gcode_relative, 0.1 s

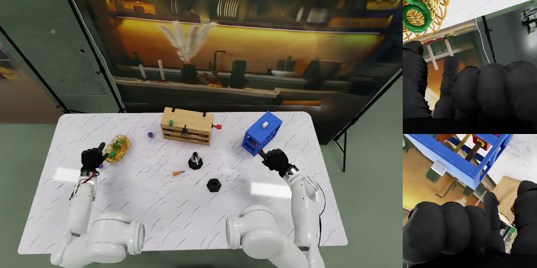R 393 -378 177, 34 43 -83, -84 -26 -48, 34, tips -5 -123 194, 0 -178 195, 10 -130 121, 20 -128 110, 29 -125 98. L 491 447 112, 60 -28 -75, 80 31 51, 33, tips -45 134 183, -41 186 184, -16 137 116, -2 136 108, 9 134 100. Camera -108 -41 1298, 50 -2 -87, -4 -100 0

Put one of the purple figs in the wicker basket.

T1 G91 G1 X0.0 Y0.0 Z0.0 A0.0 B0.0 C0.0 S36.8
T2 G91 G1 X-6.6 Y8.4 Z-4.8 A-2.3 B3.2 C3.8 S40.7
T2 M100 (thumb) -1.4 -1.4 0.2
T2 M100 (index) -1.8 2.0 0.5
